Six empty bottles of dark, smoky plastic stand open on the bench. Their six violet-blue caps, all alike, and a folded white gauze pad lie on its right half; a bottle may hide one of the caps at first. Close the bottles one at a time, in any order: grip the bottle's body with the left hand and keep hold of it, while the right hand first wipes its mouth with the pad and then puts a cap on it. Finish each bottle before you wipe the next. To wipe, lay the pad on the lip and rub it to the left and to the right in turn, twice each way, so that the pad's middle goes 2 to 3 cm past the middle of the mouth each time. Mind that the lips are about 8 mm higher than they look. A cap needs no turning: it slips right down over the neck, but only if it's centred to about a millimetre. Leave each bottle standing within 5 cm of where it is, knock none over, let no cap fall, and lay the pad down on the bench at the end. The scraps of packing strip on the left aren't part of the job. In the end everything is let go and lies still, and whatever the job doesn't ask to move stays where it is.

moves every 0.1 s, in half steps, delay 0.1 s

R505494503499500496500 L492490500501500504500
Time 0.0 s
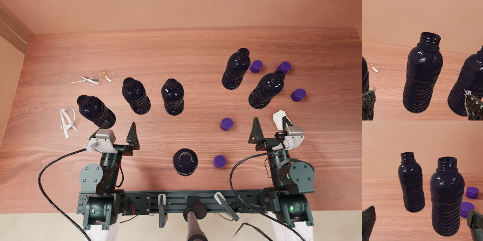C572 R569646296495504600600509505091 L452650294510510599599487491092

R510486506496498493500 L486480502502502508500
R518472512495496489500 L475462500503504512500
R517448516499492488500 L475436500508510514500
R515432519503486487500 L477414498515514517500
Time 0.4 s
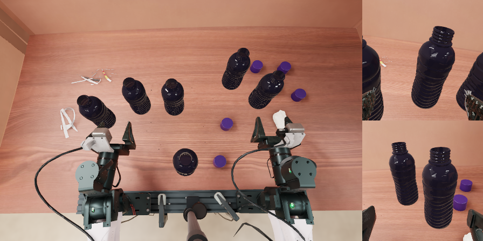C572 R574648298499512599600505500091 L446651295505515599599488497092

R514434521501484487500 L482412496515520519500
R514446523499480490500 L482426494513522519500
R515452525498478494500 L481434492511524520500
R521468526497478495500 L477450490508524516500
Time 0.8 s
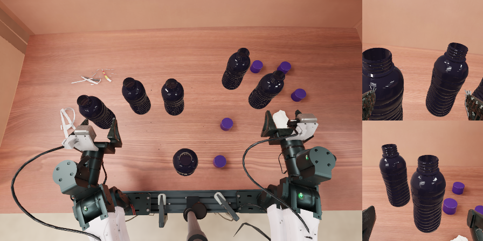C572 R580645301497519598600502502091 L437644294504513599600493497092

R523478525495476495500 L474460486508526514500
R529496523494474493500 L469482485505526513500
R535508522494474493500 L469500483505528513500
R516498514500476492500 L489492488508526514500
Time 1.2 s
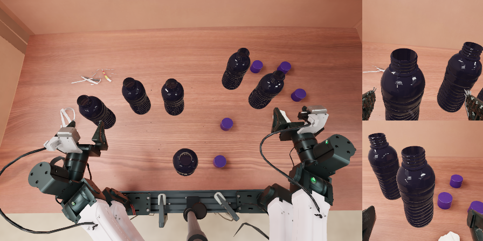C572 R587649304492528596600504507091 L428645292507516599600492495092

R515504511501476489500 L493500489509524518500
R521510511501478489500 L485510489509522520500
R522504513501482489500 L483510492509516518500
R521514511501482489500 L485520491509516518500
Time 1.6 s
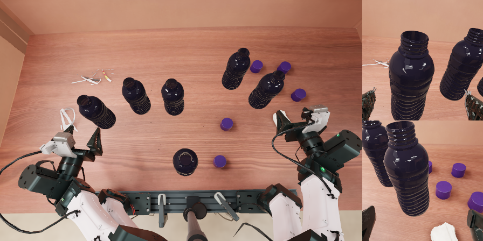C572 R592659305484537592599507514091 L423654290514518597599489488092

R527518509503482487500 L483528490509516520500
R535534507499484490500 L480546487508514516500
R533536506501482487500 L480548487511512518500
R533532508503482487500 L482540488514512523500
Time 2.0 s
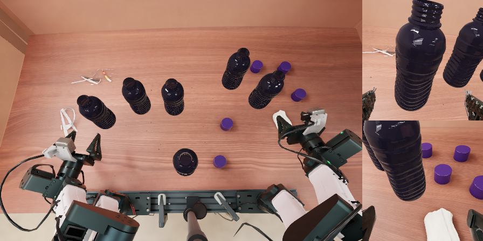C572 R597669304480543588598508519091 L420664288517519597598488485092

R531532508505482486500 L484540488514512521500
R528532511507484486500 L484532494516510523500
R524532514507484488500 L480522501517510527500
R518516514508488490500 L483506505516508521500
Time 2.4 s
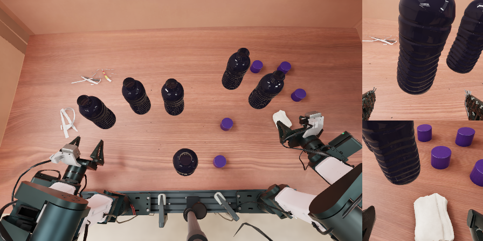C572 R600679304475547585597506524091 L419674286520518596598490481092

R513504517508490492500 L486494510512508515500
R510498522511494493500 L486484516512506513500
R508504525509496496500 L490484523511506510500
R504510522506496498500 L502490522505506497500
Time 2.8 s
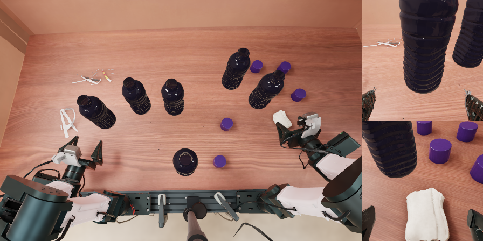C572 R602682305476546585596502527091 L416675287519516597598503480092

R497512519 L517500518499506482500
R495510520 L516502514498506484500
R496504516 L511502510498504486500
R497504513 L508502508497502490500
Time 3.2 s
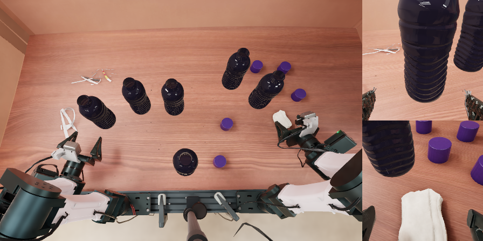C572 R602685307475545586596501528091 L417674290522514596597502477092

R498506515 L507502511498502492500
R496510516 L507502513498504494500
R495510514 L507504513498504494500
R497506511 L506502509
